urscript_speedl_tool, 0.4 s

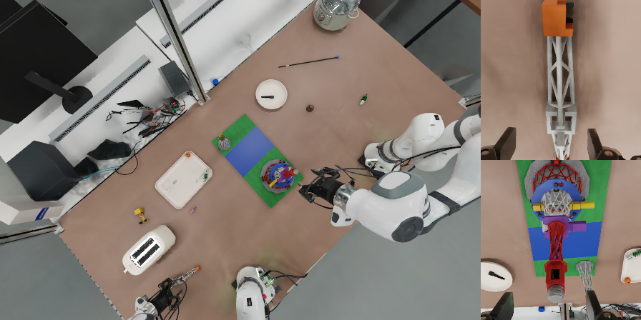R 245 739 35, -33 87 37, -74 0 -67, 68. L -338 1137 -524, 43 87 23, -53 3 85, 66. Camera 1181, 0 99 14, 100 0 0

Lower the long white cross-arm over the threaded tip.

speedl(in_tool([0.000, 0.000, 0.000, 0.00, 0.00, 0.01]), a=5) # right
rq_move(50) # right
speedl(in_tool([0.003, 0.001, 0.027, -0.01, 0.00, 0.02]), a=5) # left
rq_move(56) # left
